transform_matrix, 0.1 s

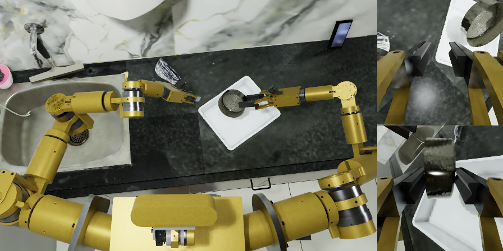R 450 -255 162, 12 85 -51, 72 -43 -55, 43. L 465 -48 190, 27 -50 -82, -62 -75 25, 29. Camera -34 -29 1328, 31 0 -95, -1 -100 -1
right matrix: 0.689 0.716 0.115 0.450 0.304 -0.430 0.850 -0.255 0.658 -0.550 -0.514 0.162; gripper: 0.043
left matrix: 0.740 -0.616 0.269 0.465 -0.439 -0.746 -0.500 -0.048 0.509 0.252 -0.823 0.190; gripper: 0.029

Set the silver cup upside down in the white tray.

right matrix: 0.348 0.927 0.140 0.449 0.457 -0.298 0.838 -0.254 0.818 -0.227 -0.528 0.159; gripper: 0.000
left matrix: 0.746 -0.611 0.264 0.466 -0.437 -0.749 -0.499 -0.044 0.502 0.257 -0.826 0.190; gripper: 0.030
